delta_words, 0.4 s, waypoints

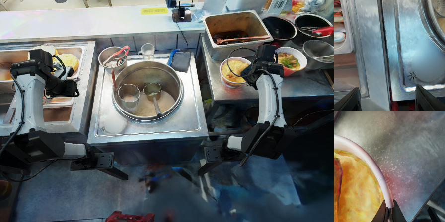R 392 649 504, 27 82 50, 64 23 -74, 4. L -435 644 420, -1 96 27, 100 1 1, 54. Camera 968, -1 89 46, 100 1 0

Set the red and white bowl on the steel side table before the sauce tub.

R down 24 away 6 tipnear 3 ccw 1 tipleft 1 close 4 L left 1 tipaway 0 open 1
